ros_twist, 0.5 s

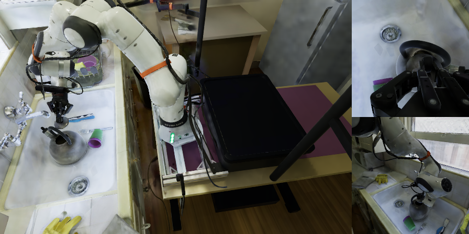R 574 -177 245, 22 61 -76, 95 -31 3, 17. Camera 81 607 1058, -11 -64 -76, -99 17 0

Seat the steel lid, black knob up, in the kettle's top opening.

twist: {linear: {x: 0.011, y: 0.016, z: -0.021}, angular: {x: 0.00, y: 0.01, z: -0.03}}
gripper: {position: 0.000}
